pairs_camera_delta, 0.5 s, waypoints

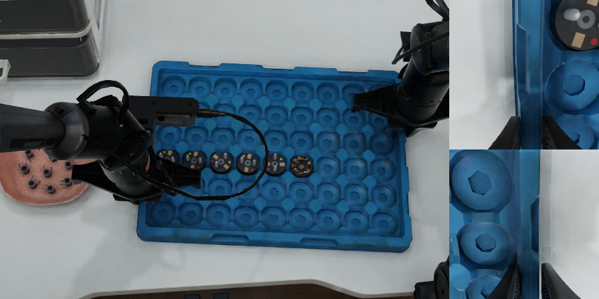R 254 -34 1043, 1 39 92, 100 4 -3, 12. L -112 62 1002, 0 40 92, 100 4 -2, 12. Camera 970, 0 -40 -91

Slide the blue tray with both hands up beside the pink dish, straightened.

R: position x=-34 y=+2 z=-2 rotation rx=+0.0 ry=-1.0 rz=-2.1 grip=-12 | L: position x=-26 y=+20 z=-8 rotation rx=-0.4 ry=-1.6 rz=-2.8 grip=-12
